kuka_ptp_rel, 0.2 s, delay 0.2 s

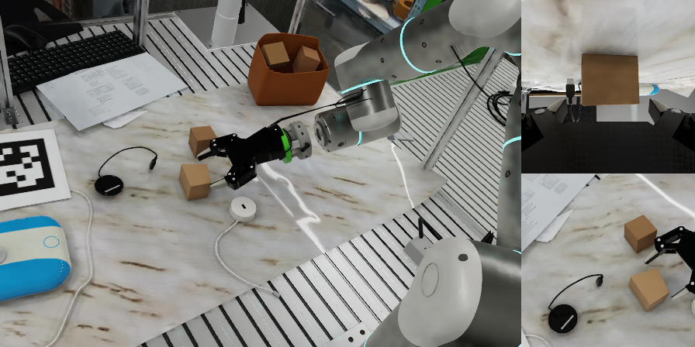R joints -42 -59 17 86 55 14 38, 565 1 54, 15 91 -39, -98 17 2, 85. Camera -33 464 831, 49 -52 -70, -54 -81 23

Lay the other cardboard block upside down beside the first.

PTP_REL {A1 -0.26, A2 0.30, A3 -0.08, A4 -0.75, A5 -0.28, A6 -0.85, A7 0.81}
GRIP(85.6)
